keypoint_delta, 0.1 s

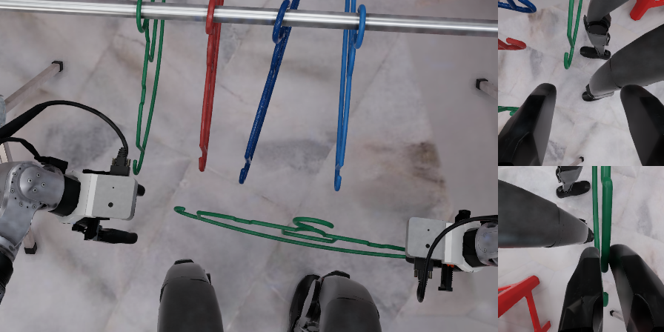R 230 994 82, -54 84 4, 12 3 99, 5. L -151 928 126, 61 79 -9, -12 -2 -99, 49. Camera 1706, 0 98 20, 100 0 0

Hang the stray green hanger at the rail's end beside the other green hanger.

R477481530490491492483489482 L500500500499500496500500505
